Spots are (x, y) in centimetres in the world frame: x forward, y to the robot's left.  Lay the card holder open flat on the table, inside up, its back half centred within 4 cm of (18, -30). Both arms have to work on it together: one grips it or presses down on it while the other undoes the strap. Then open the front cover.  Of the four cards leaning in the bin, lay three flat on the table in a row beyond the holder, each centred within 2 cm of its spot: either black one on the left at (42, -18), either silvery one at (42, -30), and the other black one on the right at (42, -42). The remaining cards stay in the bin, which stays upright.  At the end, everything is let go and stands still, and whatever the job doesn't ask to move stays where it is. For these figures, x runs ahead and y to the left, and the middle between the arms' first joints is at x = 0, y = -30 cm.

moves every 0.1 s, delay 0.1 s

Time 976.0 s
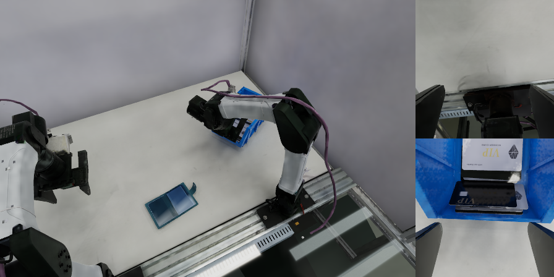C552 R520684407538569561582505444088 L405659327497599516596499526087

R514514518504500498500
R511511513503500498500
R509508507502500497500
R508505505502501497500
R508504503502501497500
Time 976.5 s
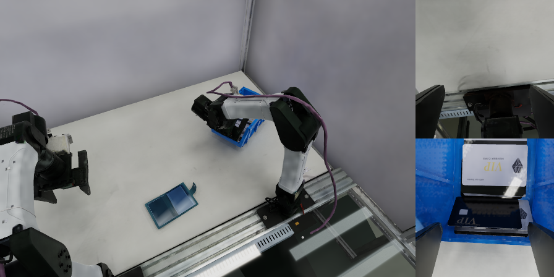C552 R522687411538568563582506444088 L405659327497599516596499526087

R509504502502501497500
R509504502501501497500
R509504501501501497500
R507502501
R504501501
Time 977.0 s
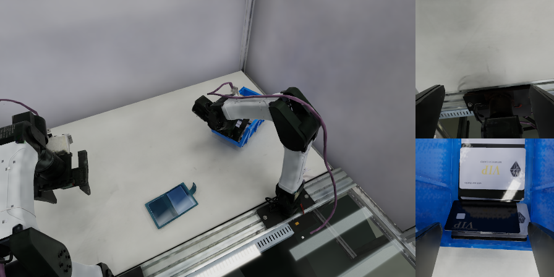C552 R524688412539567563582505443088 L405659327497599516596499526087

hold
hold
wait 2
R496499500
R493498501500499500500
R492499501
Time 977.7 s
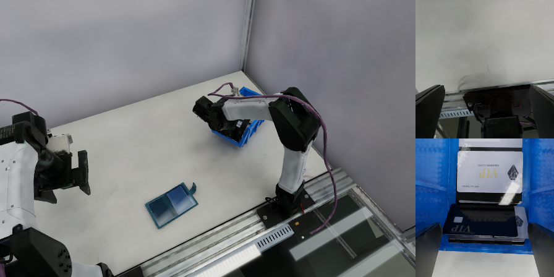C552 R524689412540566563582504443088 L405659327497599516596499526087

R490500502
R490500503500499500500
R490500504
R489500505500499500500
R489499505
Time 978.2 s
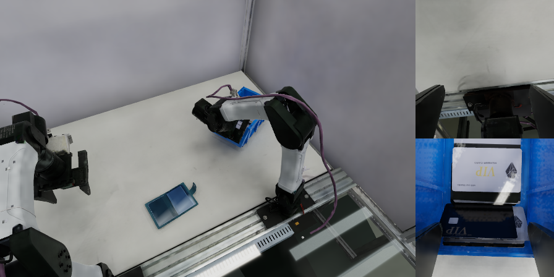C552 R525692412542566562582501443088 L405659327497599516596499526087

R489497505
R490495504
R490493504
R490493504
R490494503
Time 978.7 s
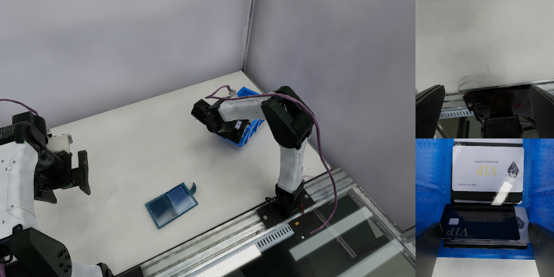C552 R524692413542566562582500443088 L405659327497599516596499526087

R492496501
R496499499
hold
hold
hold
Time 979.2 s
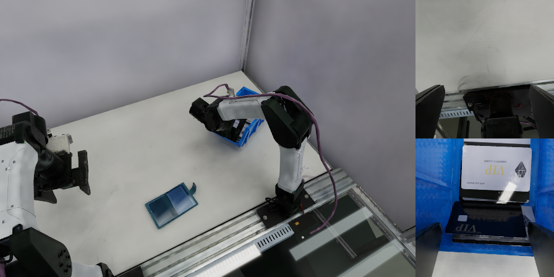C552 R522691413541566563583502444088 L405659327497599516596499526087

R500501500499500500500
R500502499
R500503499498499499500
R500504498
R500504498
R500504499
R500503499
R499503499
R499502499
R499502499
R499502499
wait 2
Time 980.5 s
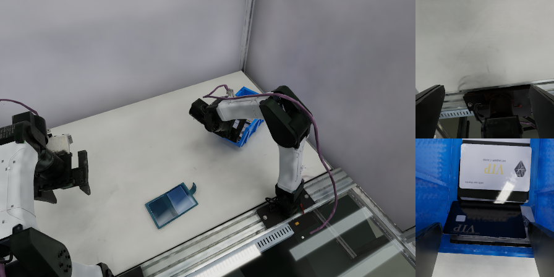C552 R522692413542566562583500444088 L405659327497599516596499526087

hold
hold
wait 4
R500502498
R501502498499500499500
R502502498
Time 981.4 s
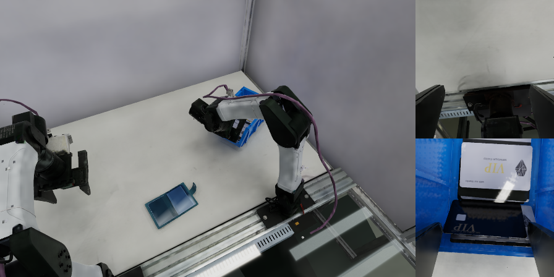C552 R522692413541567562583500445088 L405659327497599516596499526087

R503503497
R504503497
R505503497
R505504496499501498500
R506504496
R506504496
R506504496
R506504496
R506504496
R506504496
R505503497
R505503497
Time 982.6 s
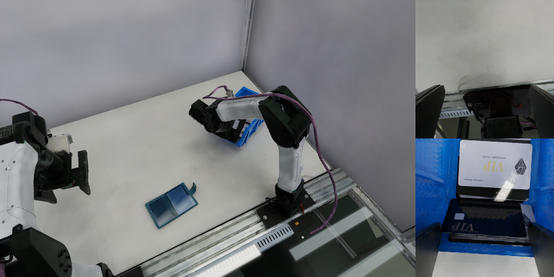C552 R522693413541567562583500445088 L405659327497599516596499526087

R504502497
R503502497
R503501498
R502501498
R502501498
R502501498
R501501498
hold
R500500499
hold
R500500500499501500500
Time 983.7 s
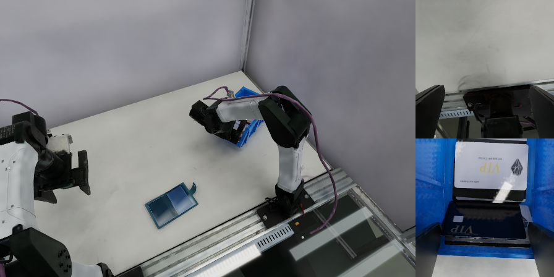C552 R523694412542566562583499444088 L405659327497599516596499526087

hold
R499499501499502500500
R497499502
R496498502
R495498503501502502500
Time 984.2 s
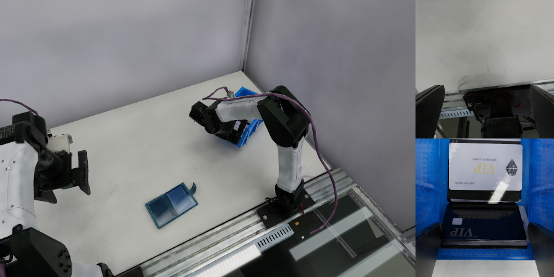C552 R524694412544566560582496443088 L405659327497599516596499526087

R496498502501502502500
R496498503501502503500
R497498502
R497498502
R497498502
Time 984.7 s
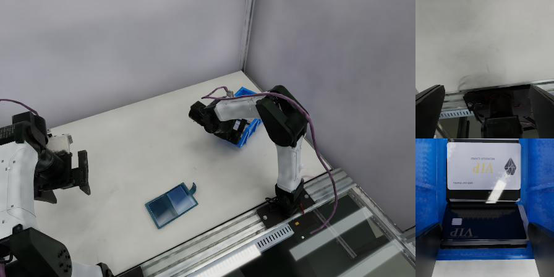C552 R523694411545567559581496442088 L405659327497599516596499526087

R497498503
R498497503
R498497503
R499498503
R500498503
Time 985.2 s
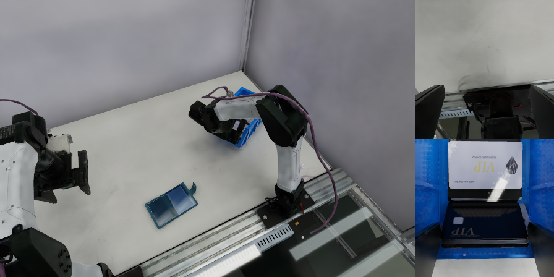C552 R523694411545568558581497442088 L405659327497599516596499526087

R500498502
R500498502
R500498502
R500498502
R500498502
R500498502
R500498502
R500498502
R500498502
R500498502
R500499500500500500495
R500500498499500499495
R501501498
R502501498
R503502497
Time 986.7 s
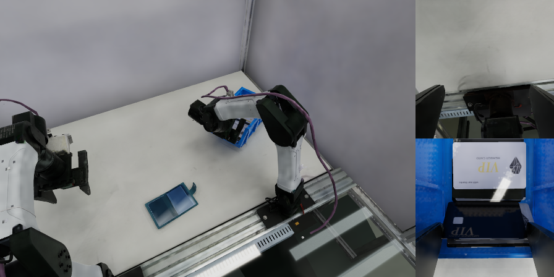C552 R522694412544568559581499441085 L405659327497599516596499526087

R503502497
R503502497
R503502497
R503502497
R502502497
R502502498
R501501499
hold
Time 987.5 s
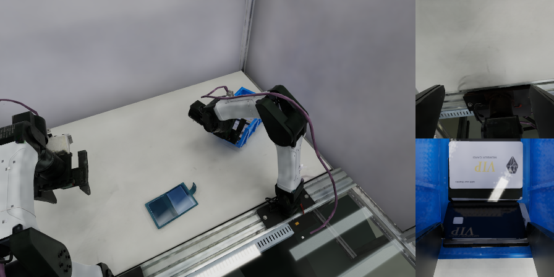C552 R523694411545568558581497441085 L405659327497599516596499526087

hold
R500497500500500501500
R501493500501500502500
R500485499503500504500
R500478499504499506500
R498467495506498508500
R496460492508497510500
R492458484506496509500
R489460477504495506500
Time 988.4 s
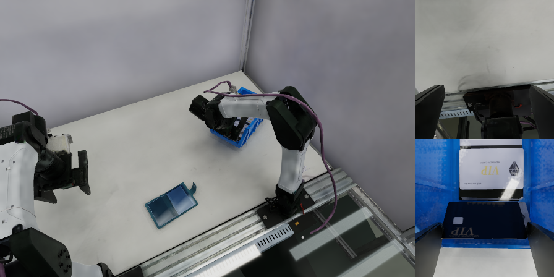C552 R521685411539567563581506442085 L405659327497599516596499526087

R488465474502495504500
R487465477502496504500
R490467481503497505500
R494469484503498505500
R497475487502499504500
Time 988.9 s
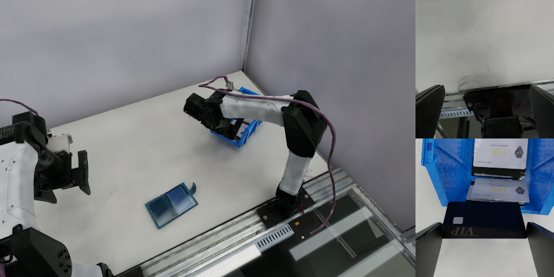C552 R516674403532567567585510449085 L405659327497599516596499526087

R497478490502500504500
R498484494502500503500
R500488496502500503500
R500490498502500503500
R500491499503501503500
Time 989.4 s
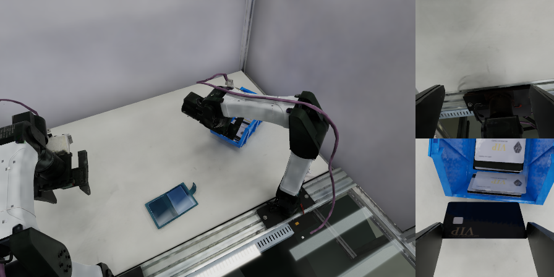C552 R515670400531568567586510450085 L405659327497599516596499526087

R499491499503501504500
R499491500503500504500
R499491500503500503500
R500493501502500502500
R499497501
